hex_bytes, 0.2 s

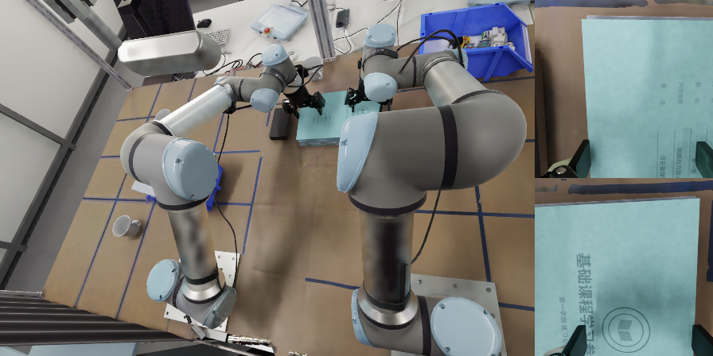R 66 854 651, -14 99 2, 98 15 -16, 88. L -134 855 685, 14 99 -2, 98 -15 -16, 88. Camera 927, -30 84 44, 94 34 0

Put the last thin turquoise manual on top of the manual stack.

81680A8268008008000008117FE82980080080000D
